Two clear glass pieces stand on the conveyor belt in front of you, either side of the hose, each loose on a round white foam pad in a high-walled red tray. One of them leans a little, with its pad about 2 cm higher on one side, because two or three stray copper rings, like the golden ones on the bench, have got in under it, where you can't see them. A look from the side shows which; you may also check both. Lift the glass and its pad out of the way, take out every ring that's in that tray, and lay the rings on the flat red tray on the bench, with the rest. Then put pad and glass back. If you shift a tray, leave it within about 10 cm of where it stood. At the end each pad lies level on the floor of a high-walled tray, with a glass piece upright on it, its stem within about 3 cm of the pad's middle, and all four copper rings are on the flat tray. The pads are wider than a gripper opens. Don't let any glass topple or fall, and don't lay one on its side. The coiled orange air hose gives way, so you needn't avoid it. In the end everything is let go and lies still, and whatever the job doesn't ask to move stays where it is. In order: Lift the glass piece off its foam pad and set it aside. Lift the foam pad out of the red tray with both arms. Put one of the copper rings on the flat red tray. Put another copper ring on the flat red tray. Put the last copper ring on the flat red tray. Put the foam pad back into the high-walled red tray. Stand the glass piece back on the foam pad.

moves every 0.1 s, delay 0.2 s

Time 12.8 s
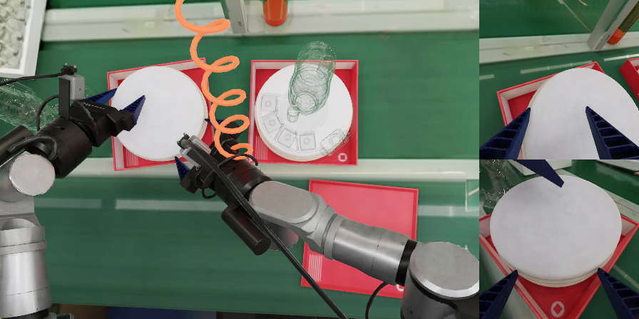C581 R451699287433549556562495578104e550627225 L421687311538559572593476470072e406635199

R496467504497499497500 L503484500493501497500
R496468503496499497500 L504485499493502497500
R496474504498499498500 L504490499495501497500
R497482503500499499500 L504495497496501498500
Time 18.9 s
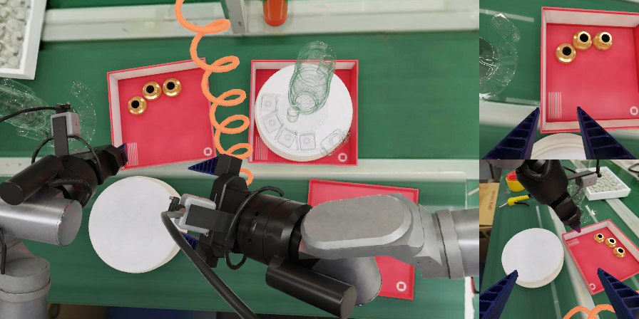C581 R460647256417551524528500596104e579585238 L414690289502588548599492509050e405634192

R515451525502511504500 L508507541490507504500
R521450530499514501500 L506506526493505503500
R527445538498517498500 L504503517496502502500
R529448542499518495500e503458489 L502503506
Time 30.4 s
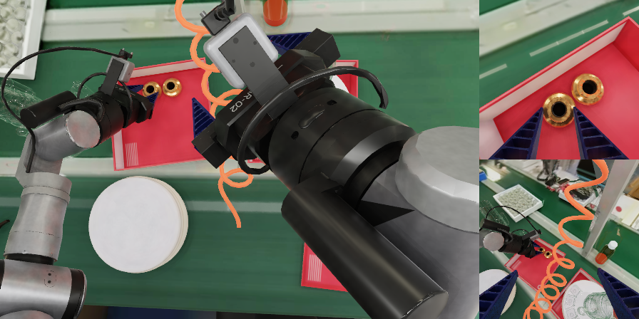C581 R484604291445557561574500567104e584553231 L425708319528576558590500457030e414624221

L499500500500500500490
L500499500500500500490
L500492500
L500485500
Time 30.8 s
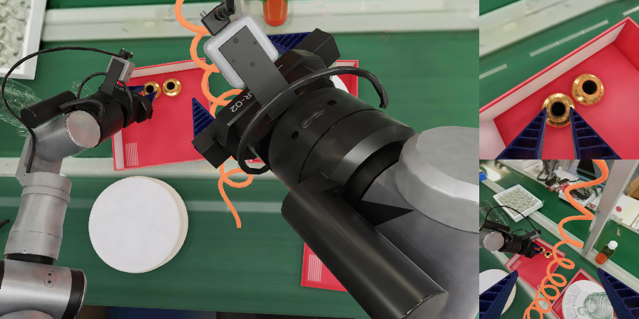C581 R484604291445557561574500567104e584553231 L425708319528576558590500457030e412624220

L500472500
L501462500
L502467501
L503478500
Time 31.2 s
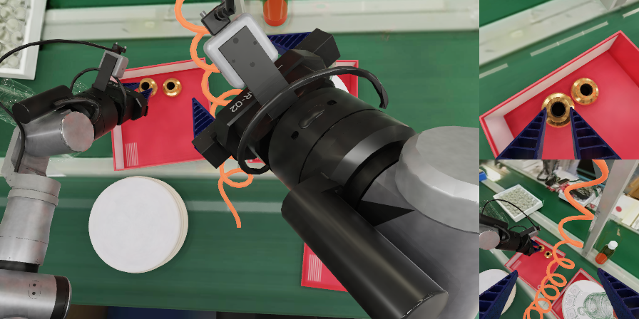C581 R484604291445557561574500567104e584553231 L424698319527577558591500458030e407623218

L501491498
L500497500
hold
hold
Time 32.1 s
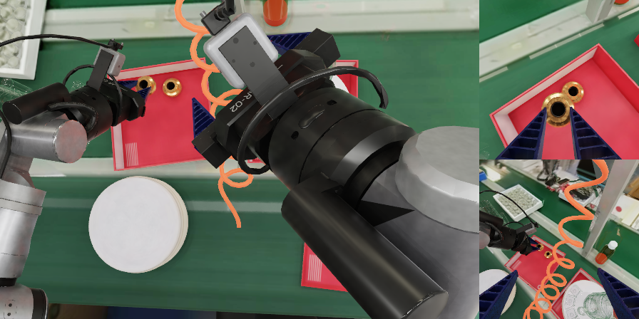C581 R484604291445557561574500567104e584553231 L431691313530576557588500453030e400622211

L553495442500513500490
L553495442500513500490
L553495442500513499490
L555496446500512499490
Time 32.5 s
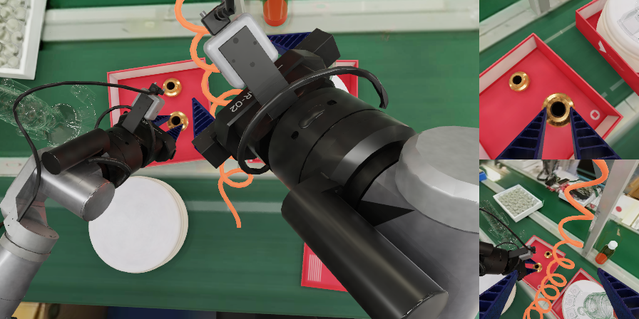C581 R484604291445557561574500567104e584553231 L455689287541577550577501436030e395625198

L556498449500512500490e511517486
L561498455500514499490
L562499459499514499490
L565500465500516499490
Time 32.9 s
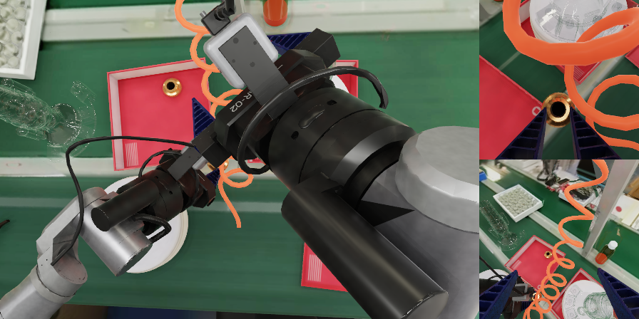C581 R484604291445557561574500567104e584553231 L478689267549577541564501423030e399630195

L568501469500519499490
L570504475500520500490
L571506481500519500490e547515526
L572507484500519500490e553512526
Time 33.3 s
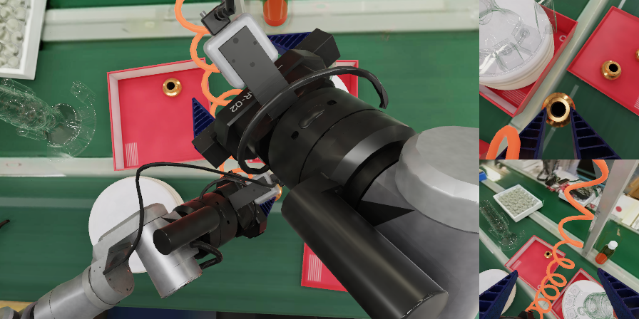C581 R484604291445557561574500567104e584553231 L503690256558576528544500410030e411636201

L572509485500519500490
L567512488500519501490
L563515489500519501490
L539521494500510501490
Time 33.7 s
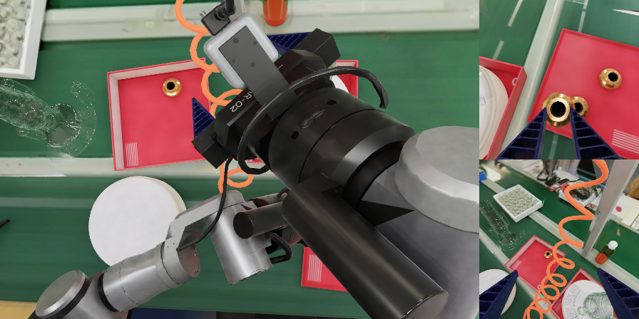C581 R484604291445557561574500567104e584553231 L537694249564576508513500401030e433639212

L518527498
L505529499
L502525499e503498503
L499519499e499495507
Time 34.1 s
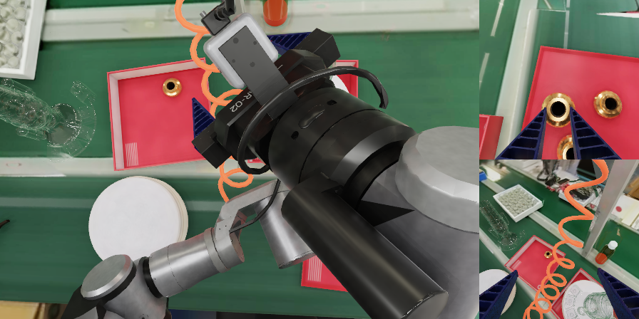C581 R484604291445557561574500567104e584553231 L545703249564577505507501400030e444638216

L498512501
L499505501500500500524
L500501500500501500524
L501499500500501500515
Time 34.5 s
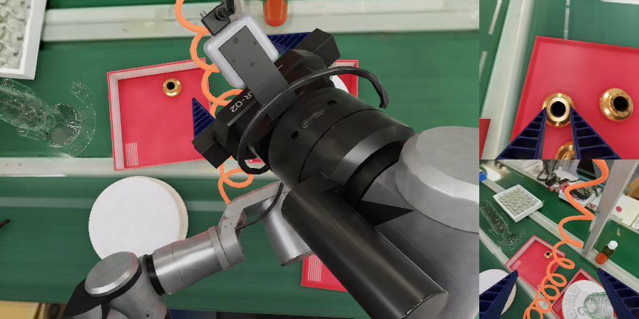C581 R484604291445557561574500567104e584553231 L545708248564577505508500400038e445638216

hold
hold
hold
L500492499
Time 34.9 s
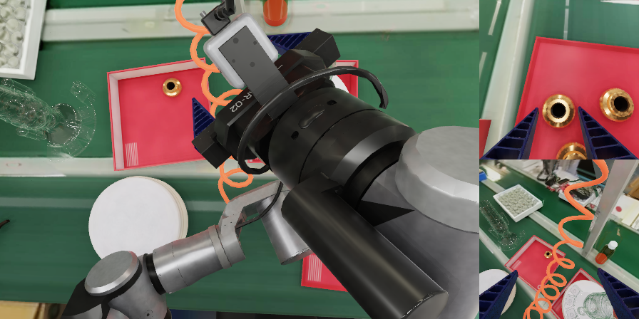C581 R484604291445557561574500567104e584553231 L545708248564577504507500400053e444637217

L500484499
L495467503501499499500
L489457504
L467465508501491499500e461494502
L446478512501484499500e447499487
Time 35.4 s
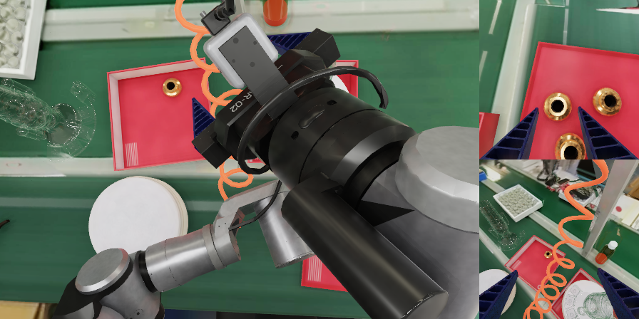C581 R484604291445557561574500567104e584553231 L542697249564577505508500400053e437636217

L432490511500482500500
L431490511500481499500
L430492514500482500500
L431492516500482499500
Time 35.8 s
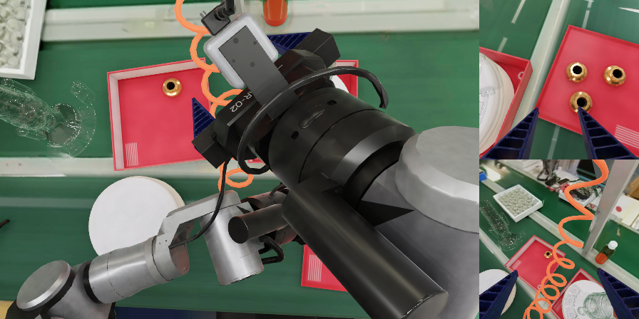C581 R484604291445557561574500567104e584553231 L516691254560577522534500406053e418634210

L434494523500481499500e463491468
L437496527500481500500e472491473
L441498535500481500509
L445499540501481500509
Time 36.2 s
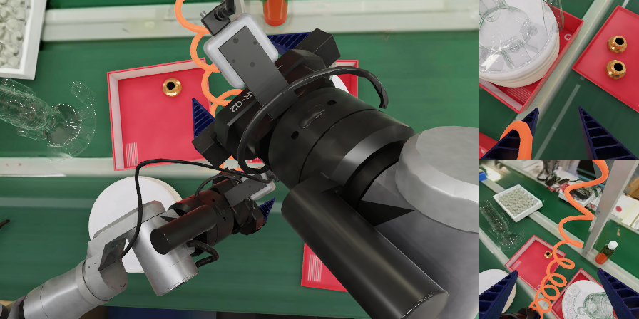C581 R484604291445557561574500567104e584553231 L487689263552577537558500419053e402631200

L447502547500481500505
L449504550500482500500
L452504558501482500500
L456505562500482500500
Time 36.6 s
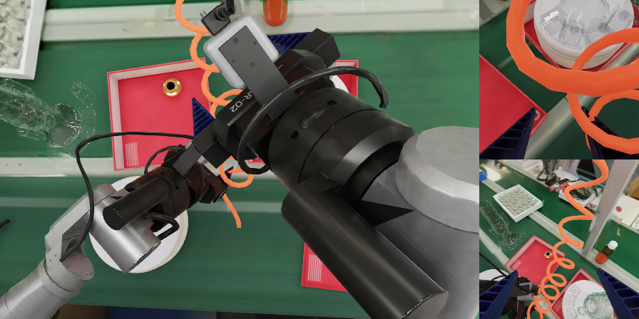C581 R484604291445557561574500567104e584553231 L465690281540577550578500437061e398628199

L458505564500482500500
L458505563501482500500e523503528
L464504554500484500500e523502526
L470504545500486499500
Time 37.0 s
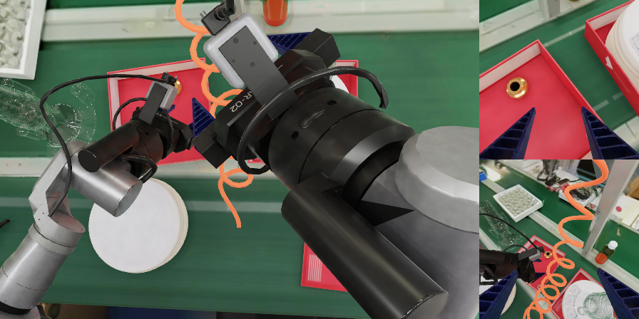C581 R484604291445557561574500567104e584553231 L447692307526577559591501459061e403627207

L479501531501491500500
L486501518500495500500
L494500509
L498499504
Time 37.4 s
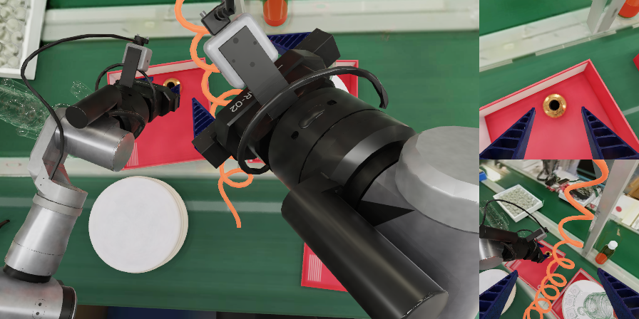C581 R484604291445557561574500567104e584553231 L438694320518577561596500472061e409627215

hold
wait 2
L501504501
L500508501
L500519500
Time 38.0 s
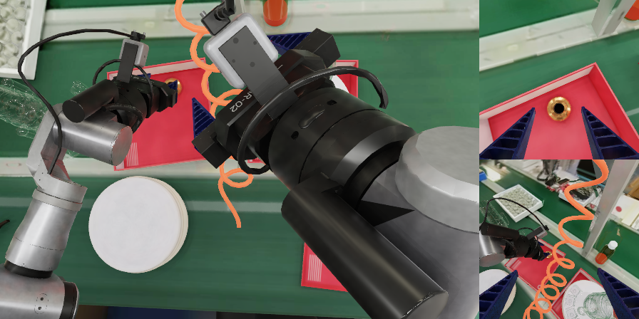C581 R484604291445557561574500567104e584553231 L438694321518576562596500472061e411627217

L500528500
L500529498
L499525499
L500517499
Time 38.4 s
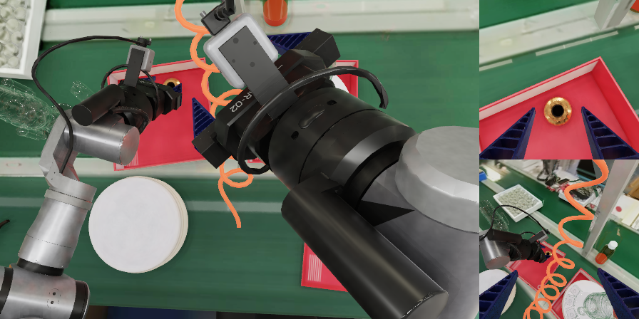C581 R484604291445557561574500567104e584553231 L438703321518576562596500472061e414628217

L499511499
L500504500500500500460
L500501500500500500460
L500500500500500500472
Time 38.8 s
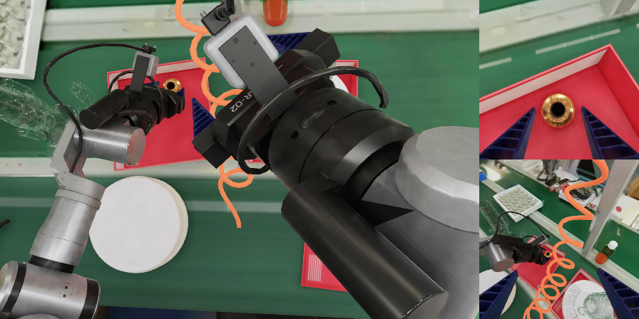C581 R484604291445557561574500567104e584553231 L438708321518577562596500472047e417629218

L501500500500500500490
L501500500500500500490
L500500500500500500490
L500493500
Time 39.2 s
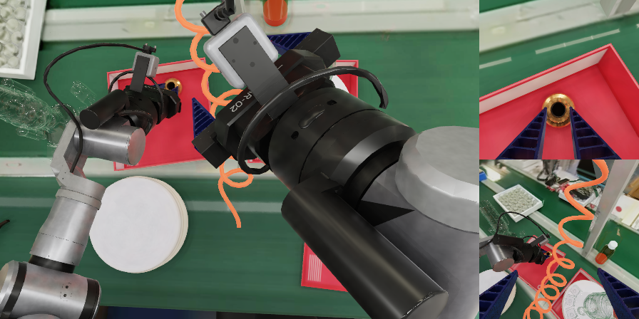C581 R484604291445557561574500567104e584553231 L438708321518577562596500472030e416629218

L500485500
L500471501
L500460501
L500465502
L500477501
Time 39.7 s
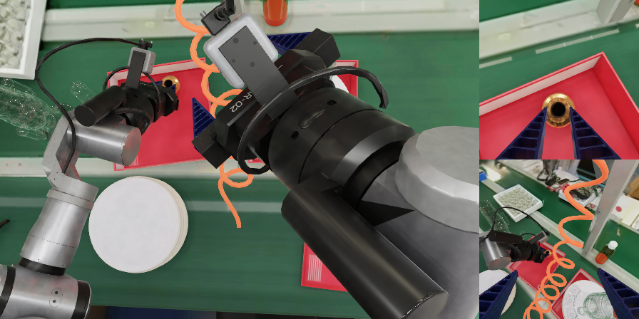C581 R484604291445557561574500567104e584553231 L438698321518577561596499473030e413628217

L499490499
L499496500
hold
hold
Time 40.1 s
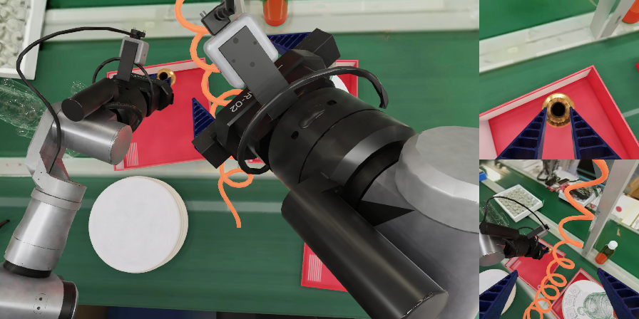C581 R484604291445557561574500567104e584553231 L438692321518577562596500472030e409626216

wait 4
L506499491500503501490
L513498483500506500490
L527498464500512500490
L537497448500517500490
L545496438500520500490
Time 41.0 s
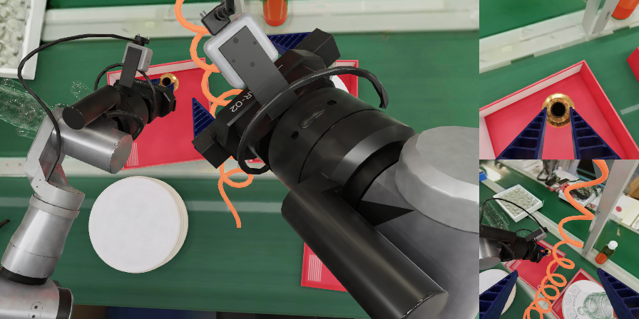C581 R484604291445557561574500567104e584553231 L445691310525576559592500461030e405627210

L546494437500521500490
L548496437500521500490
L549497437500521500490
L551499438500520500490
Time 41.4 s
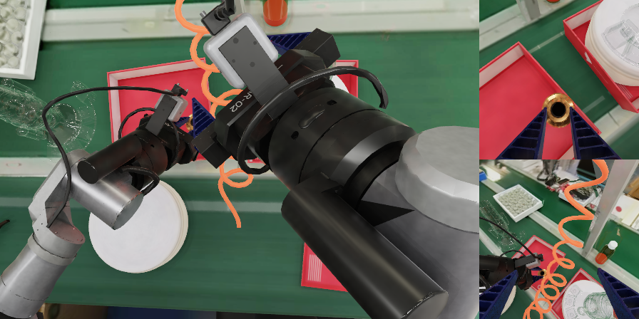C581 R484604291445557561574500567104e584553231 L462689288539576551579500439030e399629200

L551500440500520500490e505511485
L553502442499518499490e512516487
L554503445499515499490
L556504445500514499490
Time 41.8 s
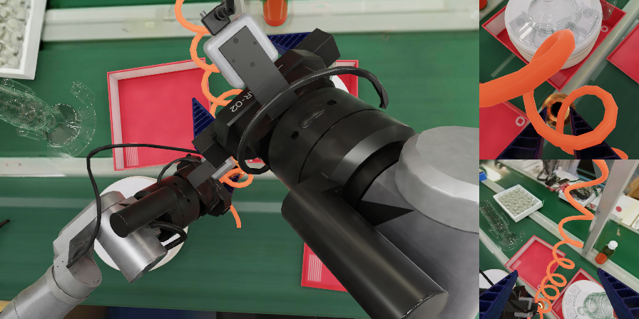C581 R484604291445557561574500567104e584553231 L483689264551577538559501419030e401632194

L558505445499514499490
L559507446499515499490
L560507449500515499490
L556510451500515500490
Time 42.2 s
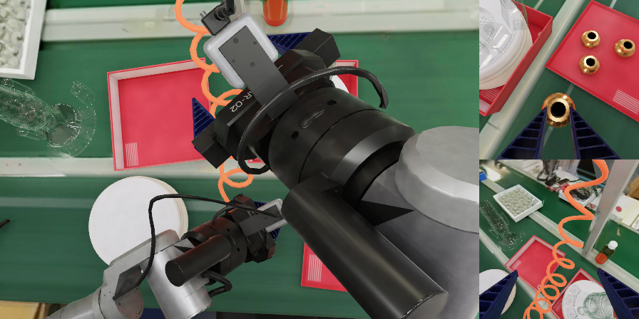C581 R484604291445557561574500567104e584553231 L506691243558577527542500409030e411640192

L551514453499515500490
L532522470499509500490
L516527485e515508488
L505529494e508505487
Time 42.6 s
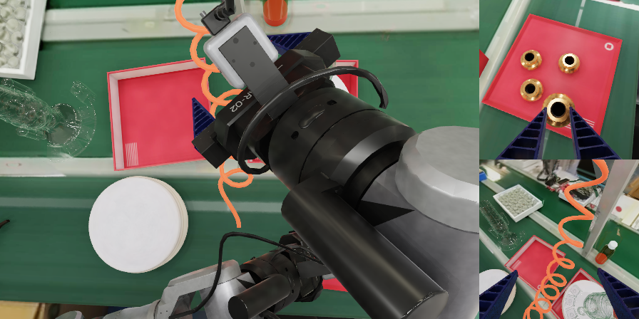C581 R484604291445557561574500567104e584553231 L527698226563576516525500403030e423646190

L503526495
L500518499
L501511498
L502505498500500500524
